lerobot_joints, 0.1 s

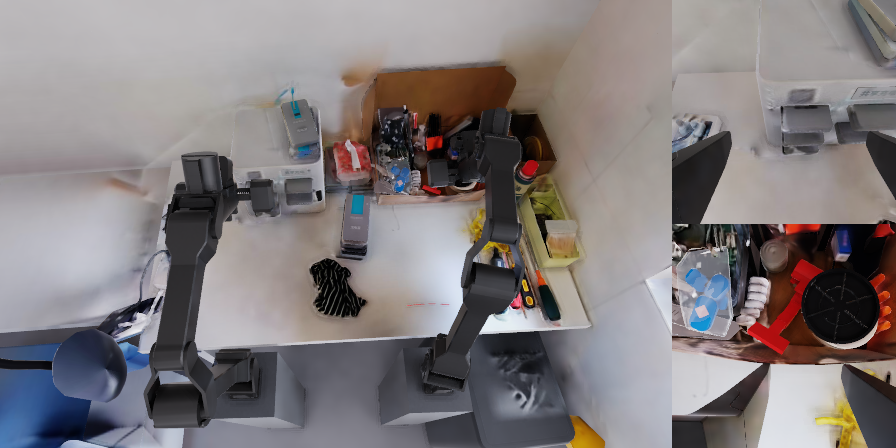R joints -14 107 99 -55 -9 -16, 447 -304 170, 46 4 -89, 7 -100 -1, 45. L joints -1 70 74 -44 1 -1, 353 214 277, 77 -2 -64, -1 -100 2, 85. Camera -120 -2 940, 50 0 -87, -2 -100 -2
{"right_j1.pos": -14.2, "right_j2.pos": 107.0, "right_j3.pos": 98.9, "right_j4.pos": -55.5, "right_j5.pos": -9.0, "right_j6.pos": -16.2, "right_grip.pos": 52, "left_j1.pos": -0.7, "left_j2.pos": 69.6, "left_j3.pos": 73.6, "left_j4.pos": -43.6, "left_j5.pos": 0.7, "left_j6.pos": -0.9, "left_grip.pos": 99}

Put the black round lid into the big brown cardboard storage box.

{"done": true}
